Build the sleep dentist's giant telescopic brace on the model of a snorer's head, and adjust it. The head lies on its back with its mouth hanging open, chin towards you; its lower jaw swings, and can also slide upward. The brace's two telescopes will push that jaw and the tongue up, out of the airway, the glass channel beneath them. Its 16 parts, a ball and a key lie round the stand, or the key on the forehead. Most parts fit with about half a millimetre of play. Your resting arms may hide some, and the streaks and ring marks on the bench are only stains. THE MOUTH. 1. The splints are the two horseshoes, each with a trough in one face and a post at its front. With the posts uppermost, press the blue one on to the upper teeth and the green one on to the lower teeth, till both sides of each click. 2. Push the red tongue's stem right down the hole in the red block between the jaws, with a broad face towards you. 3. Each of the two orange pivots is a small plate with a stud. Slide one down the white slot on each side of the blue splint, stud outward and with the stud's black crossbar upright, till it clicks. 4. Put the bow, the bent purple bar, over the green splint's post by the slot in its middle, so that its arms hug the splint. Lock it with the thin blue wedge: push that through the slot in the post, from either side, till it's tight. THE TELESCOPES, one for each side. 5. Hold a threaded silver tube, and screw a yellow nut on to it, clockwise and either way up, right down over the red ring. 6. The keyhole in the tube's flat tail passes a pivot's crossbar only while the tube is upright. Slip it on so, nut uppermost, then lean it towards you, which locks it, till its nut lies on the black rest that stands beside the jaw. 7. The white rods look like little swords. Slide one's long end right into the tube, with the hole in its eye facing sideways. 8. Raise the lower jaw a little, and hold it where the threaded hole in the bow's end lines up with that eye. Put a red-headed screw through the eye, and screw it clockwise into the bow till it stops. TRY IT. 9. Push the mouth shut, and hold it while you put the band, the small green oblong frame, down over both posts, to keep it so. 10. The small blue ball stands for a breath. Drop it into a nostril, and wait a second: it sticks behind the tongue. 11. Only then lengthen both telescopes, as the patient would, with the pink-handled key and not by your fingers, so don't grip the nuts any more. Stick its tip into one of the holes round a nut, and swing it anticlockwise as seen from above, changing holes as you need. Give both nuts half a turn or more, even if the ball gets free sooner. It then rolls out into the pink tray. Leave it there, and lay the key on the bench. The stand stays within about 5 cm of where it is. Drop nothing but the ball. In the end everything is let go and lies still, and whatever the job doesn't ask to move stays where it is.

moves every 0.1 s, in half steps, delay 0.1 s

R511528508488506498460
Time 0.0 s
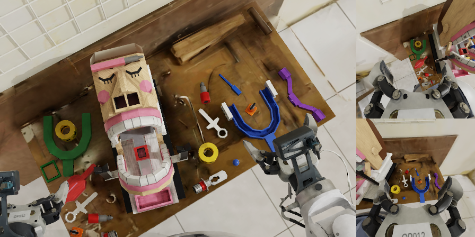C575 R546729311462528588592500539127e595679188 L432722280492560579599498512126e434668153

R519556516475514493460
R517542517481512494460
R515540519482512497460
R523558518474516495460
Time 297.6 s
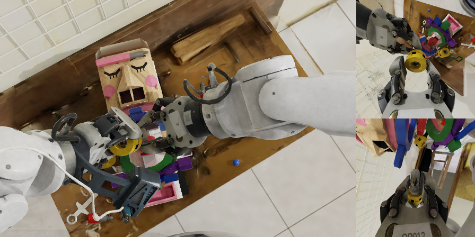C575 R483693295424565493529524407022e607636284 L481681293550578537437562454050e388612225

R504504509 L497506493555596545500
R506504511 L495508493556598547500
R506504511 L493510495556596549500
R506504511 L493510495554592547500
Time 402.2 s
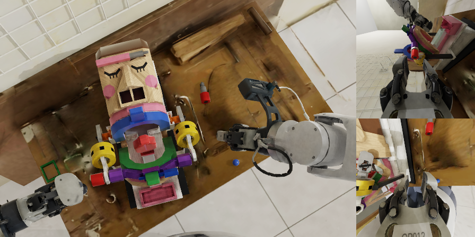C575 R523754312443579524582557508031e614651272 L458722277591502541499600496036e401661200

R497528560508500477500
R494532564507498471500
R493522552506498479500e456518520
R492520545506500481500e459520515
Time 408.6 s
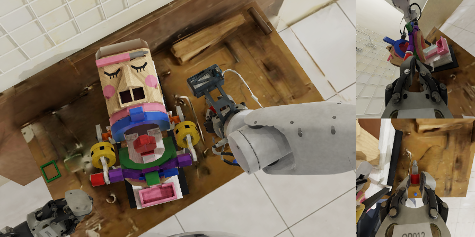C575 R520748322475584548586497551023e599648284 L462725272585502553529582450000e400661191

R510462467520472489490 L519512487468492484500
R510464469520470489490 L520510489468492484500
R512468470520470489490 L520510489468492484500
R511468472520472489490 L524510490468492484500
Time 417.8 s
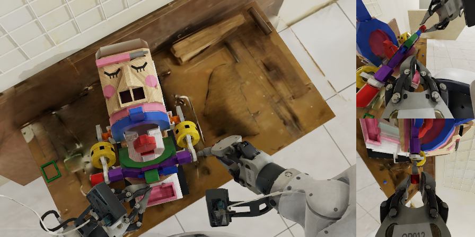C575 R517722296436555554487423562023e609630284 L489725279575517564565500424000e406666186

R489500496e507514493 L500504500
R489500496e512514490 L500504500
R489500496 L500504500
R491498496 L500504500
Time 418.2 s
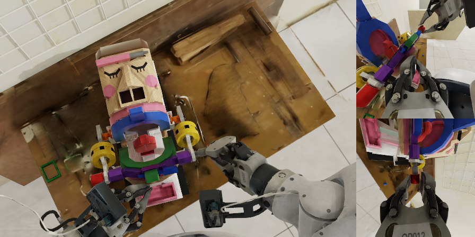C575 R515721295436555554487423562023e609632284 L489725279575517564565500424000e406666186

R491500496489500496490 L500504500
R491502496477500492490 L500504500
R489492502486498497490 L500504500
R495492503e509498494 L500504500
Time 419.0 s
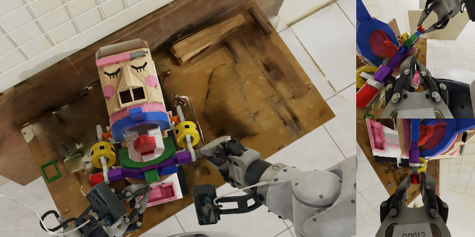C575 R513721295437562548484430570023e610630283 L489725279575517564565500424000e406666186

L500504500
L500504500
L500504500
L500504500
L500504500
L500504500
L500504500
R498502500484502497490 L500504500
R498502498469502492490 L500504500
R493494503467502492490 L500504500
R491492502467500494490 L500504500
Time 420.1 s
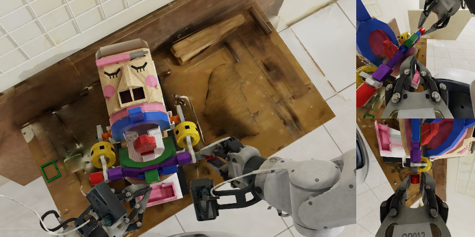C575 R513723294441572536482445581023e611628283 L489725278575517564565500424000e406666186

R491494504467500494490 L500504500
R489494504467500492490 L500504500
R489494504467500492490 L500504500
R489494502465500493490e488496508
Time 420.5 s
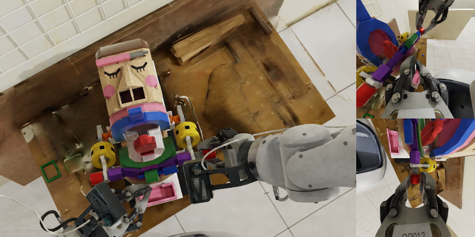C575 R512723294447583516480469593023e610624284 L489725278575517564565500424000e406666186

R489494502465500493490e486498510
R493498505467500492490
R495498503467500492490
R497498504465500492490
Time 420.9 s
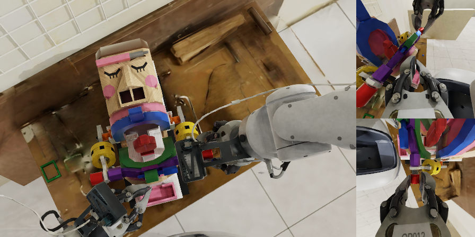C575 R511722293451587496479492597023e607623286 L489725278575517564565500424000e406666186

R497500504465500492490 L500506500
R497500504467500492490 L500506500502500500500
R498502502469500492490 L500508498504500503500
R498502502469502490490 L500510498
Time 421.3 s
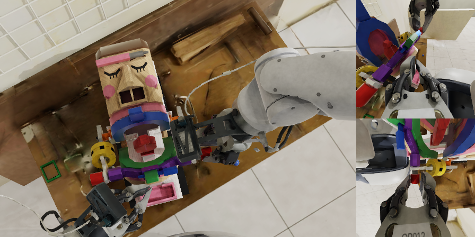C575 R511722293457586472479521595023e599623290 L489726278575517564565502424000e407667186

R498502502467502490490 L500508498
R496502501465500492490e456524516 L500506500
R496502501463500491490e453528514 L502506500
R496502501463500491490 L502506500
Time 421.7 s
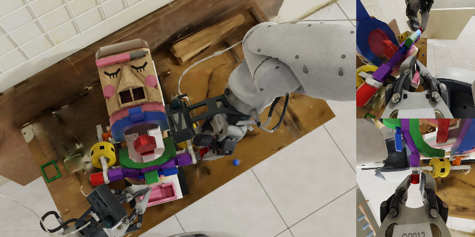C575 R511722292463579451482546587023e591626293 L489726278575517564565502424000e407667186

R496502501480500496490 L502504500
R498502502
hold
hold
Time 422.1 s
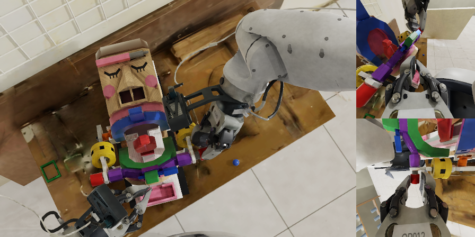C575 R511723293464575444483554583023e586628294 L489726278575517564565502424000e407667186

hold
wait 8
R498500500500500500520
R498500500500500500520
R500500500500500498515
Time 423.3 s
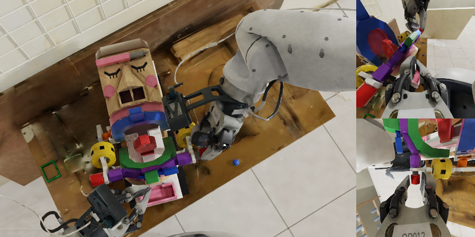C575 R511722292464574444483554582032e586628294 L489726278575517564565502424000e407667186

R504502503
R505504505
R505504505
R505504505
R519500510500504500500
R528498511498506502500
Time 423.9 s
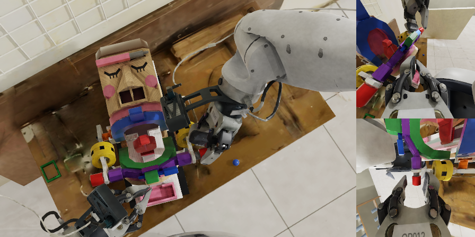C575 R511722292463574443483555582041e587628294 L489726278575517564565502424000e407667186

R530496512496504501500
R523498508496504499500
R522500512e522512492
R519502510e522514492
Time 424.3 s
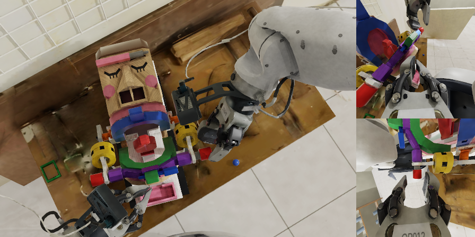C575 R515721293461571442485557581041e590628293 L489726278575517564565502424000e407667186

R505500505491512506500
R503502505482522511500
R509508506477526512500
R509510504477526512500
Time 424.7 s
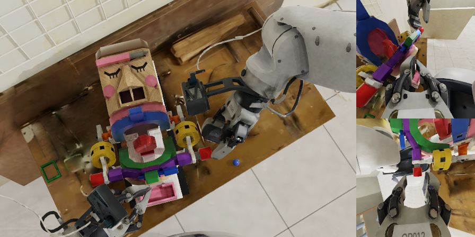C575 R515720294450563441489563577041e594632291 L489726278575517564565502424000e407667186

R510510502478526510500e531548477
R508508501478524510500e536560468
R506506503477526512500
R503508505477526512500
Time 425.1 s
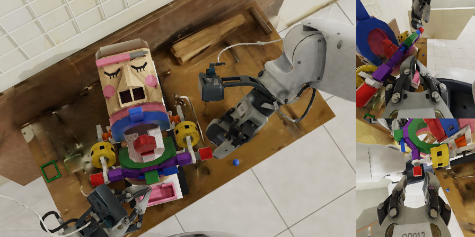C575 R515720294435548442495575566041e600641286 L489726278575517564565502424000e407667187

R508510501477526512500
R506508501477526512500
R508508499477526512500
R506508501477524512500
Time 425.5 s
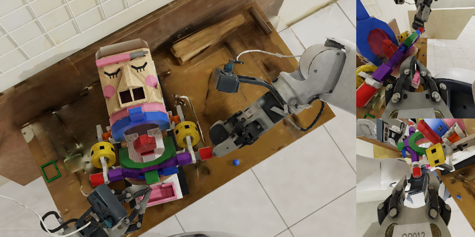C575 R515720295420531449499584554041e604651280 L489726278575517564565502424000e407667187

R508510499477524512500
R506508501477526512500
R508508499477526512500
R509510498477524512500
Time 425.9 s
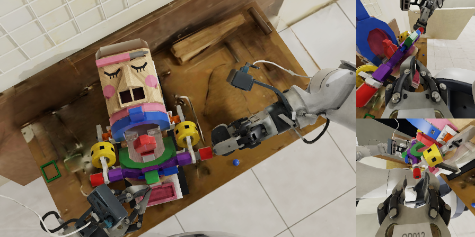C575 R515720295409515461498592539041e607658273 L489726278575517564565502424000e407667187

R509510498477524512500
R507510497477524512500
R507508497487514506500
R507508497
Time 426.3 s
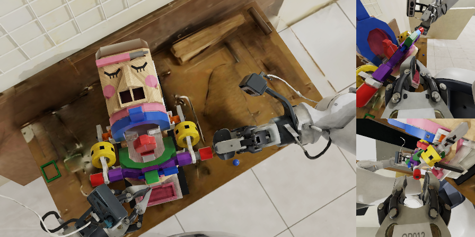C575 R516721295403501476495597524041e609664267 L489726278575517564565502424000e407667187

R504504501
R504506499
R504506499
R502504498
R502504498
R503504496
R503504496
R503506496
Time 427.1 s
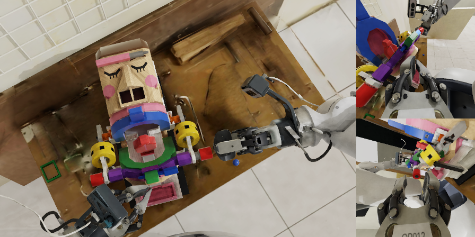C575 R516721295403501476494597525041e610664266 L489726278575517564565502424000e407667187

R504506499
R504506499
R504506499
R502506498
R493506495
R487508492
R486508489
R492510490e501516482
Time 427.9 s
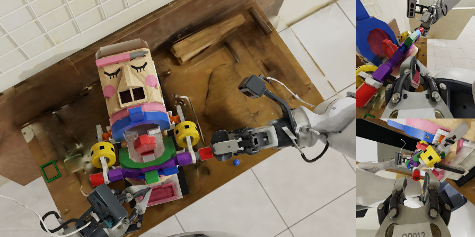C575 R514721295403500476494597525041e609665266 L489726278575517564565502424000e407667187

R494508491e502518480
R491504496
R489504496
R487506494
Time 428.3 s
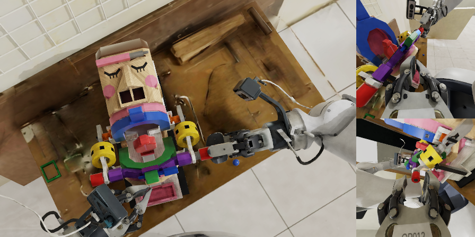C575 R512722294403501476494597525041e609668264 L489726278575517564565502424000e407667187

R491506494e499514484
R497506495e501512484
R502504498
R502506498
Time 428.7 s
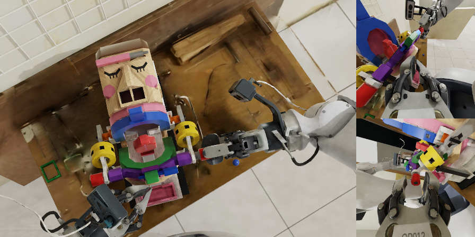C575 R510722293403500476494597525041e608669262 L489726278575517564565502424000e407667187

R503506496
R502506498
R502506498
R504506499
R504506499
R504506499
R504506499
R504506499
R502504498
R502504498
hold
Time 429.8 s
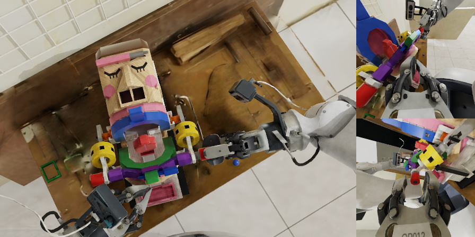C575 R511722293403501476495597525041e608669262 L489726278575517564565502424000e407667187

hold
R500500500500500498478
R500500500500500498478
R500500500500500500486
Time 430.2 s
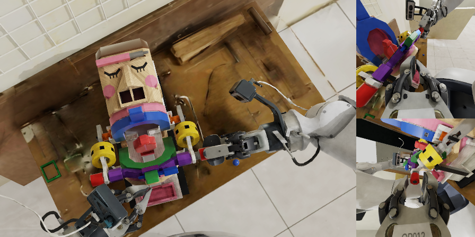C575 R511722293403502476496597525029e608669262 L489726278575517564565502424000e407667187

R498500500500500500495
R498500500500500500495
R500500500500500500495
R500500500500500500505
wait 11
R498500500
R498500500461498489500e496510491
R498500500422498480500e493510495
R498500500410500479500
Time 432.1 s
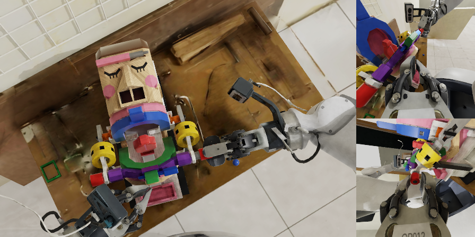C575 R511722293403503475502600505024e608670262 L489726278575517564565502424000e407667187

R498502500411500477500
R496502499411498477500
R498502498411498477500
R498502498411500477500
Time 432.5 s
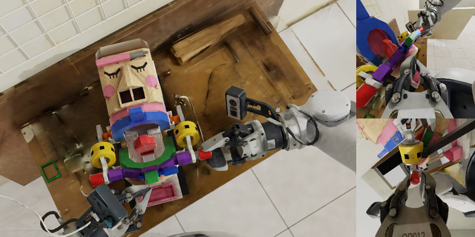C575 R510723293404501473517580442024e607670262 L489726278575517564565502424000e407667187

R498502498409500477500
R498502498409500477500e496510489
R496502499411498477500e496512487
R496502499411500477500
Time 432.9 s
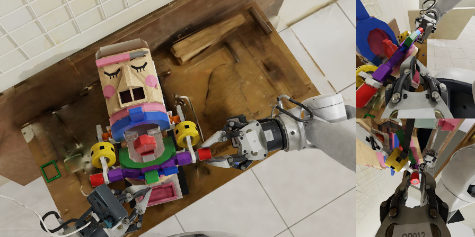C575 R510723292404499473526522406024e606671262 L489726278575517564565502424000e407667187

R498502500411500477500
R499502496450500487500
R499502494489498496500
R499500496
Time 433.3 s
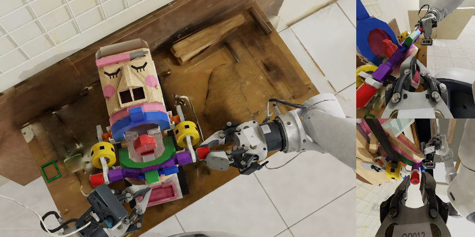C575 R510723292403498474525474407024e606671261 L489726278574517565565502424000e407667187

hold
hold
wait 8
R500500500500500500514
R500500500500500500512
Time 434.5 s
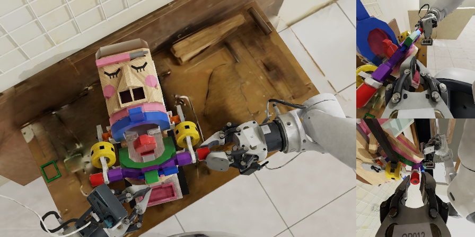C575 R510723292404498474526473407027e606671261 L489726278574517565565502424000e407667187

R502498502500502500508
R504498503e507480518
R503498505543502510500e505482517
R504502503586500518500
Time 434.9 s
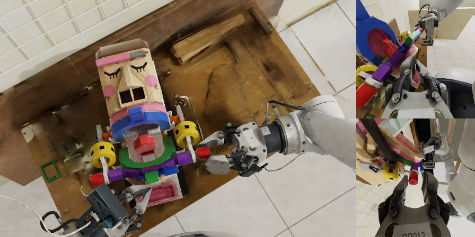C575 R510723291403498474526479406035e607670262 L489726278574517565565502424000e407667187

R501496506599502524500
R501496508601502527500
R503496507600502529500
R503496507601502527500e501512484
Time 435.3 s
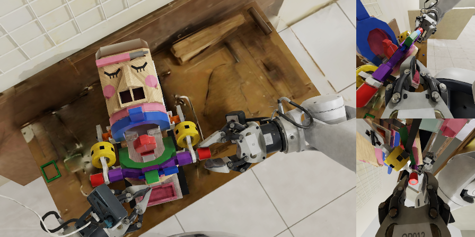C575 R510723292404500473523550417035e607670263 L489726278574517565565502424000e407667187

R501498504599502526500e502514480
R501492508599504528500
R501496504599502526500
R503496505601502527500
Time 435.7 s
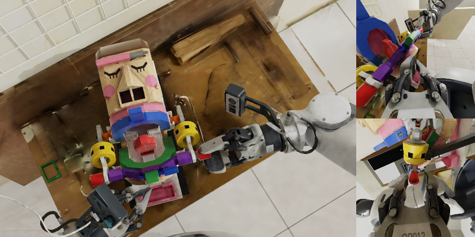C575 R510723292403502474509596474035e607672260 L489726278574517565565502424000e407667187

R501496504601502527500
R503494505599502526500
R504492503556500516500e494526466
R501490508513504508500
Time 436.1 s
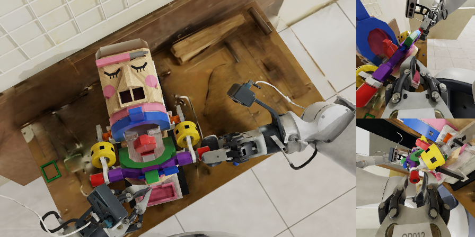C575 R510723292403503475492591541035e607673257 L489726278574517565565502424000e407667187

R501496504
R504500503
R504500503
R504500503
R502498502
R502498502
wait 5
R501502504
R501504506
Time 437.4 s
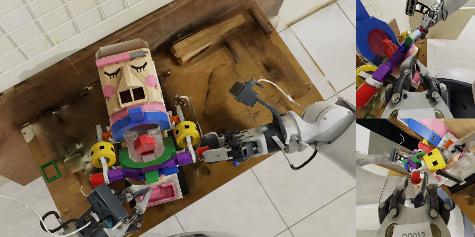C575 R510722293403501476491590543035e607675255 L489726278574517565565502424000e407667187

R499502504
hold
hold
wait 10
R500500500500500500487
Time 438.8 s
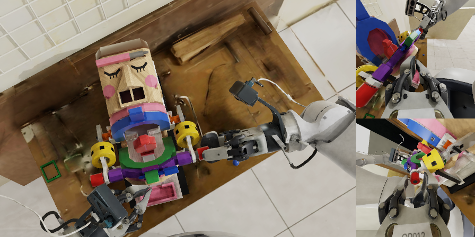C575 R510723293403501476491590543035e606675255 L489726278574517565565502424000e407667187

R500500500500500500487
R500500500500500500491
hold
hold
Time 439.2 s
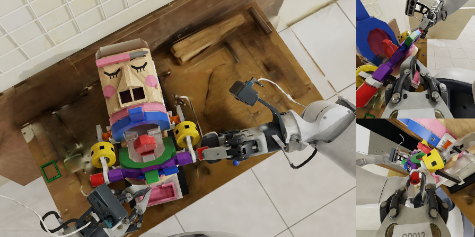C575 R510722293403501476491590543025e606675256 L489726278574517565565502424000e407667187

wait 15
R498498500
R496498499459500488500
R496500497417500479500
R499500494403498476500e496502501
R499502494403498476500e494506497
R498500498403500476500
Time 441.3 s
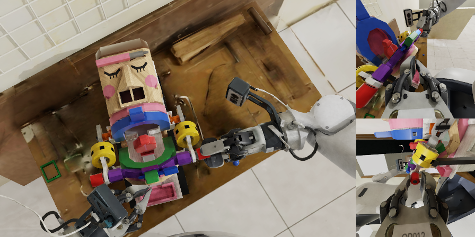C575 R509723293403502475505599488025e606674257 L489726278574517565565502424000e407667187

R498502498403498476500
R498500498405498476500
R498500498405500476500
R498500498403500474500
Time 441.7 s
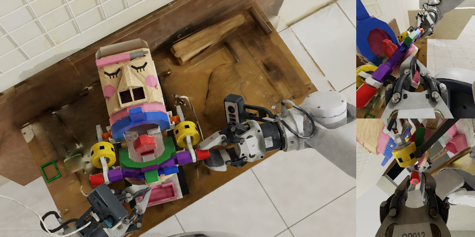C575 R509723293403501474521564426025e606674257 L489726278574517565565502424000e407667187

R498500498403498474500
R499500496405498476500e496508491
R498500498405500476500e502490513
R498500498403500476500
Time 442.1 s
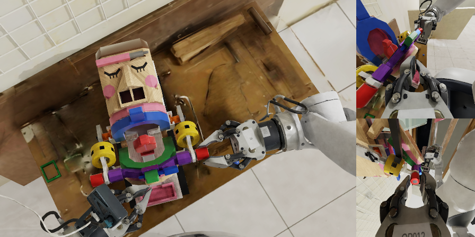C575 R509722292404500474526495404025e605673259 L489726278574517565565502424000e407667187

R499504492399496473500
R502510490429494477500e466392628
R513518494447496478500e470416594 L502502498
R521522498467498480500e481440561 L503500496
